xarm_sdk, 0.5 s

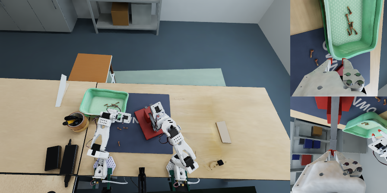R 203 -52 201, 74 44 -52, -52 85 -2, 0. L 237 146 119, 42 -7 -90, 89 -17 43, 20. Camera -103 -3 871, 52 -1 -85, 2 -100 2
right.set_servo_cartesian([202.6, -51.7, 200.6, -177.4, 58.7, -146.3])
right.set_gripper_position(0)
left.set_servo_cartesian([237.0, 145.9, 118.6, 154.5, -0.6, 79.2])
left.set_gripper_position(146)

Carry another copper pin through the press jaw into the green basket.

right.set_servo_cartesian([202.7, -51.7, 200.6, -177.3, 58.5, -146.3])
left.set_servo_cartesian([210.8, 120.7, 77.8, 161.8, 1.7, 78.7])
left.set_gripper_position(151)
